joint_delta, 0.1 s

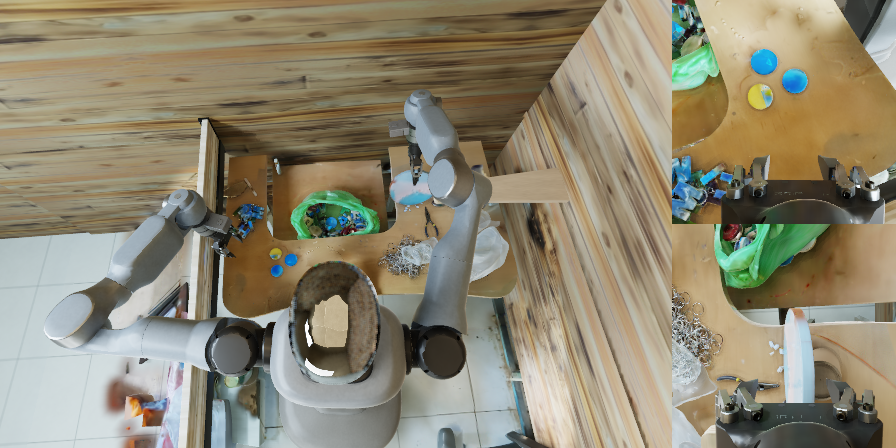R joints -133 -79 56 40 57 -7 -82, 606 -264 154, -20 -10 -97, 98 1 -21, 74. L joints 131 5 -93 -110 -11 6 79, 335 348 125, -6 -20 -98, -96 29 0, 54. Camera -50 -11 1258, 39 2 -92, 1 -100 -2

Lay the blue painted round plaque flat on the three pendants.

R500502499508500498506459 L500500500500500500500501
